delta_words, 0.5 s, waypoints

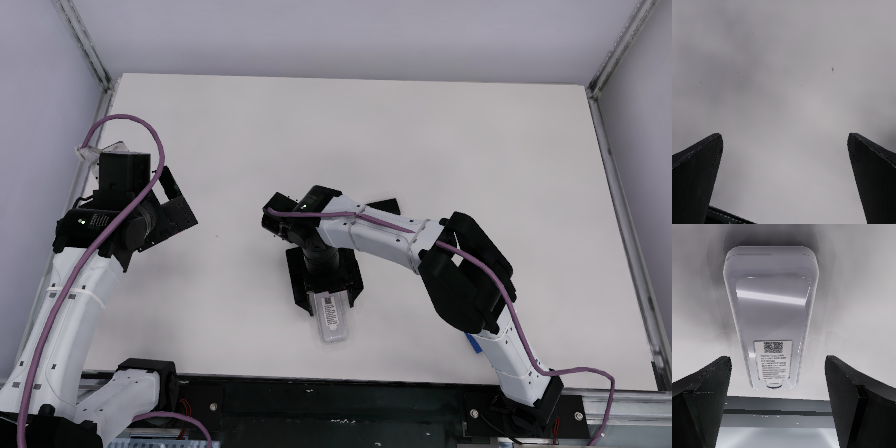R -14 912 348, 5 100 -4, 98 -4 21, 70. L -302 771 423, -21 77 60, 88 -11 45, 92. Camera 945, 0 87 49, 100 0 0

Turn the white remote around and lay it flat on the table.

R left 3 down 19 away 3 tipaway 2 cw 2 tipleft 2 close 1
